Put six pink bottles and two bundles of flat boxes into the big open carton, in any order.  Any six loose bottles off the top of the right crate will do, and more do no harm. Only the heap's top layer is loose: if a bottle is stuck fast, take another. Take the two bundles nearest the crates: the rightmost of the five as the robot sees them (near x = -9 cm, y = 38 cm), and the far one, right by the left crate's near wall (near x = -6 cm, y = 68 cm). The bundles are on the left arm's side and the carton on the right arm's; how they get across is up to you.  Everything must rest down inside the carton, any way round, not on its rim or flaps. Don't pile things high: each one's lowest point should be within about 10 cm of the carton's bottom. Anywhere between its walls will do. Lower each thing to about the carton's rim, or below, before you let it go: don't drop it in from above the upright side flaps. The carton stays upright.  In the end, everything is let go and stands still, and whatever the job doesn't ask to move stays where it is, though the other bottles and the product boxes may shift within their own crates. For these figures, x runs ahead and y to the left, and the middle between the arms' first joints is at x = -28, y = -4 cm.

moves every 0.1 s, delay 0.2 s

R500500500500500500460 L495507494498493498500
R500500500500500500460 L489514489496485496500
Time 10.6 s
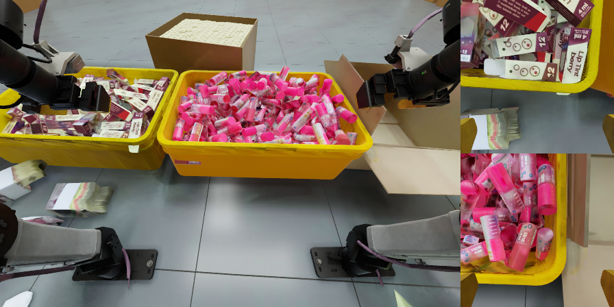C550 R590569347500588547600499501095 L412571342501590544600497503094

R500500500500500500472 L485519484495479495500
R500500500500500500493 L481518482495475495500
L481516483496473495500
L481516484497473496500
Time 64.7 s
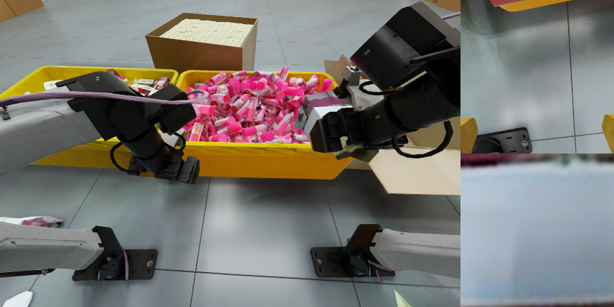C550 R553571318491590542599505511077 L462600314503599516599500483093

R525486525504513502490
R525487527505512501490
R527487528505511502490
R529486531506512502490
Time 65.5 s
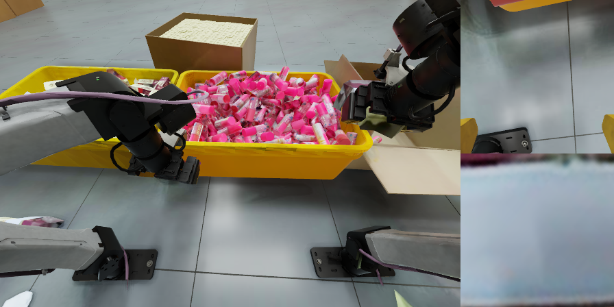C550 R576571332508592538597503475077 L462600314503599516599500483093

R531484537508506500490
R531484538509505500490
R531485538509504499490
R532485538508503499490
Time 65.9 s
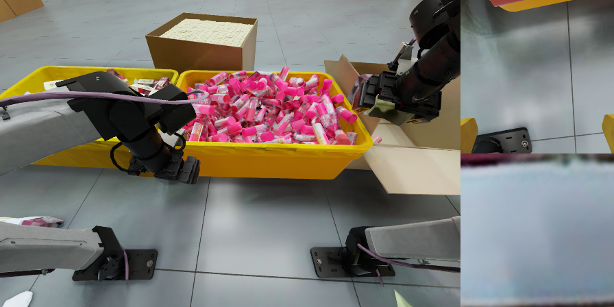C550 R587571341512593536593502463077 L462600314503599516599500483093

R533484538508502499490
R525484532509500499490
R525485531509499498490
R527486531508499498490
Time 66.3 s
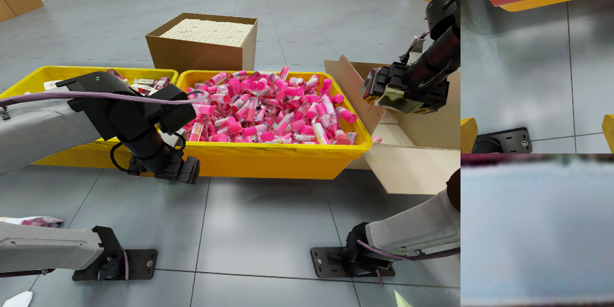C550 R598571350515593534590502456077 L462600314503599516599500483093

R532485536508499498490
R528487531507499498490
R527491530507498498490
R527492530507497498490
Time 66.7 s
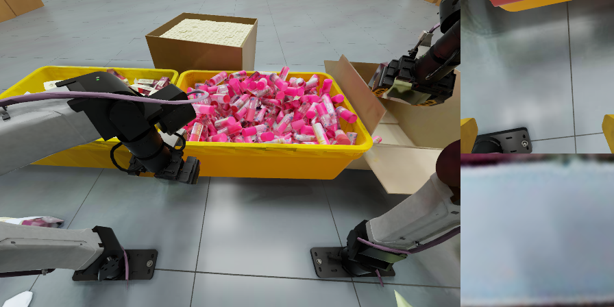C550 R608571358516592535589502454077 L462600314503599516599500483093

R531492534508496498490
R527492531508497498490
R527496530507496498490
R527497530507495498490
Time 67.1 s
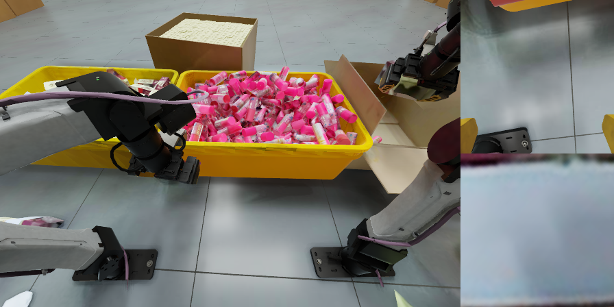C550 R617573365516593534589501454077 L462600314503599516599500483093

R531498533508494497490
R525498528507495498490
R525502528507494498490
R525504529508493497490
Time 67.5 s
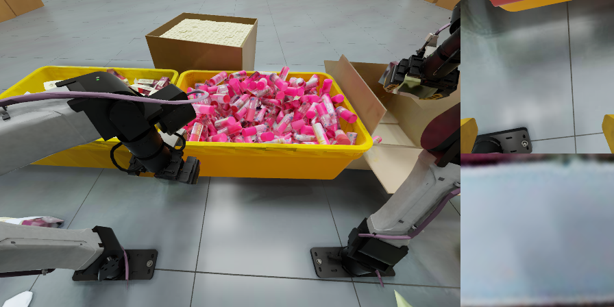C550 R628578373516593534590501456077 L462600314503599516599500483093

R528507531508492497490
R524504528508493497490
R525507529509493497490
R523509529509492497490
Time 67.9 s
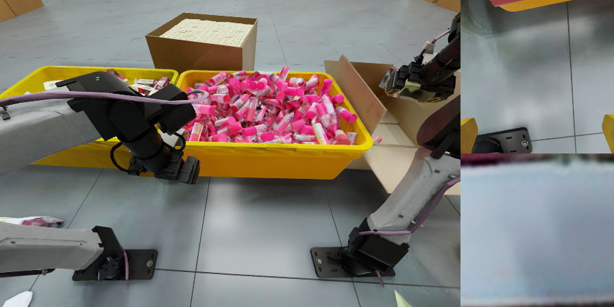C550 R635584378514593534592501460077 L462600314503599516599500483093

R525513530509491497490
R522510528509492497490
R522514527509492497490
R520514527509491497490
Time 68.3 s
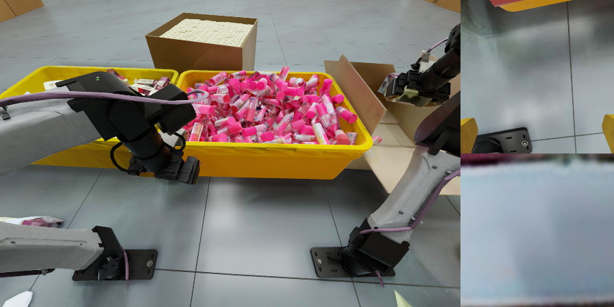C550 R643594383512593534594501465077 L462600314503599516599500483093

R521519528509491497490
R517518525508492498490
R516525523507492499490
R516526521507491499490
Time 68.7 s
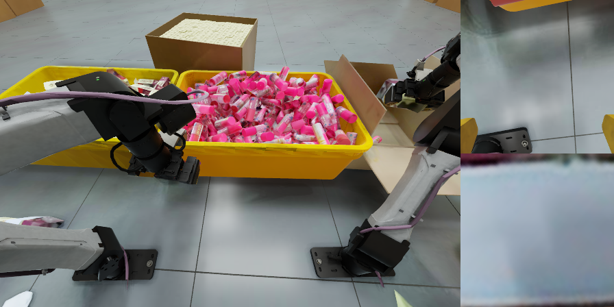C550 R648602388511592537596500471077 L462600314503599516599500483093

R517528523507491498490
R515522521508492498490
R514525521508492498490
R512526520508491499490
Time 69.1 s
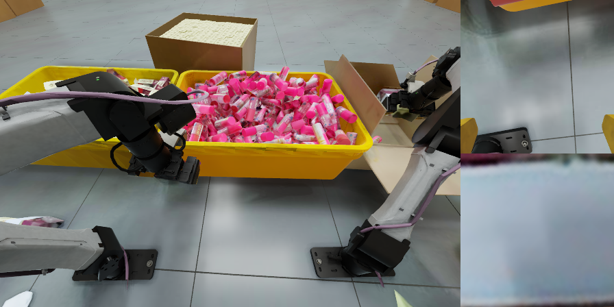C550 R652612390508593536597501476077 L462600314503599516599500483093

R514528522508491498490
R512524520508492499490
R511522518507493499490
R509516517508493499490
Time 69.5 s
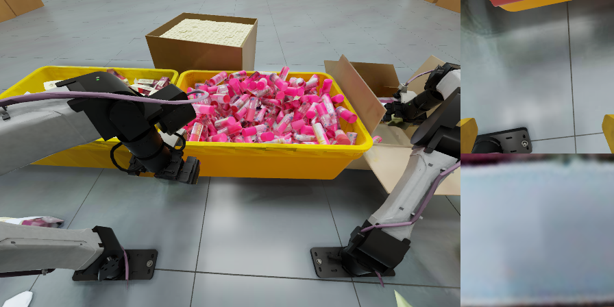C550 R656625392506593537598501482077 L462600314503599516599500483093

R508512518508494499490
R506509517508494499490
R505507516507495499490
R503506514507495500490
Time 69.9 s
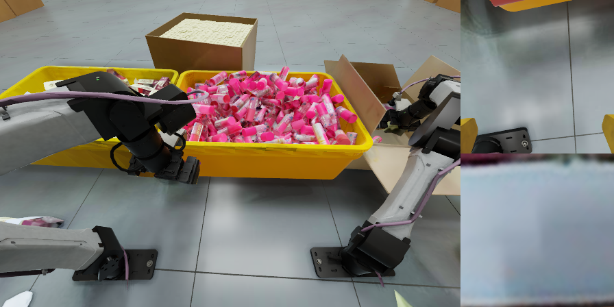C550 R658631393505592538599500486077 L462600314503599516599500483093

R502506513506495501490
R502508512506496501490
R502511512505496501490
R503514512504496501490
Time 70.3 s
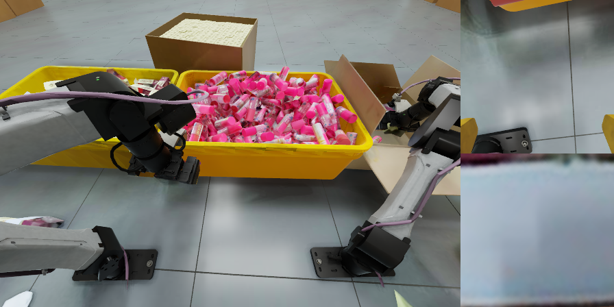C550 R659633395505591541599500489077 L462600314503599516599500483093

R503514510503497501490
R502514509503497501490
R501514508502498501490
R501514507
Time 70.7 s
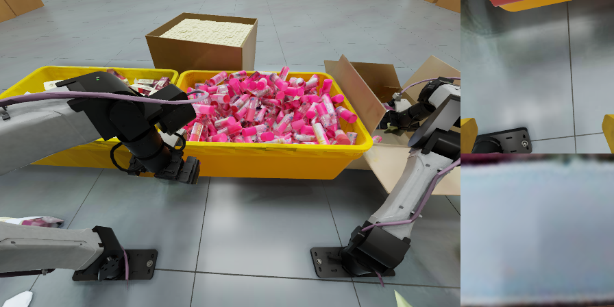C550 R660633396504590543600500490077 L462600314503599516599500483093

R501514507
R501514507
R501514507
R502513506
R503513505
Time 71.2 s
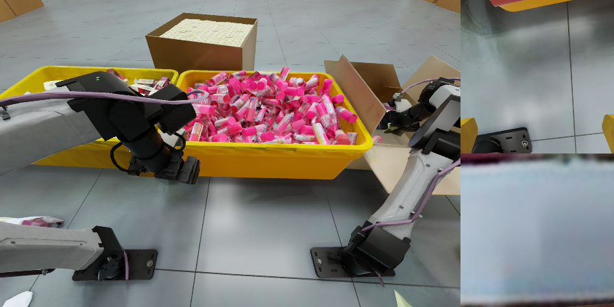C550 R660633396503590544600502490077 L462600314503599516599500483093

R503512505
R503512505
R502512505
R502512505
R502512504
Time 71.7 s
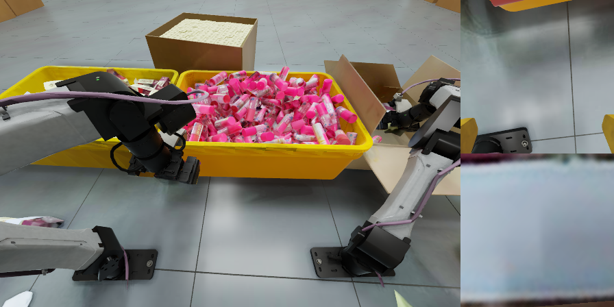C550 R660633396502590544600502491077 L462600314503599516599500483093

R502512504
R502512504
R502512504
R502512504
R501512503
R501512501
R500513500
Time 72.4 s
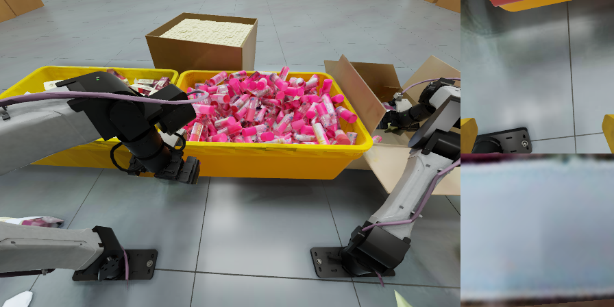C550 R660633397502589546600502491077 L462600314503599516599500483093

R500513500
R500489495498500499519
R499466489498500499519
R497443487500504498517
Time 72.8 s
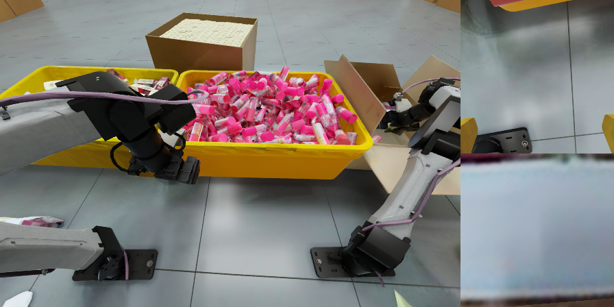C550 R660633397502589546600502491077 L462600314503599516599500483093

R494422485503509498500
R490408484506513498500
R492415486506512498500
R494429490506509497500
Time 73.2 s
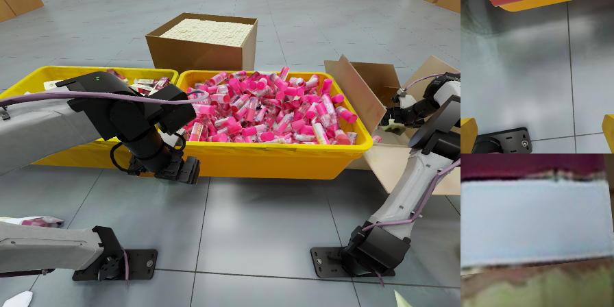C550 R661627396504589545599501489094 L462600314503599516599500483093

R492427490507510497500
R483424485506512499500
R483430487506511499500
R477413486509511498500
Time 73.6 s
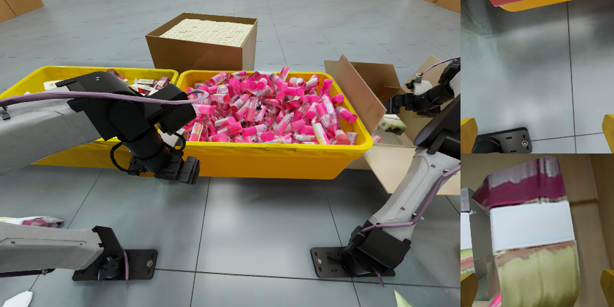C550 R661612395511587548598499479094 L462600314503599516599500483093

R481426488508509498500
R471428484506509499500
R461431481505508501500
R451437478503508503500
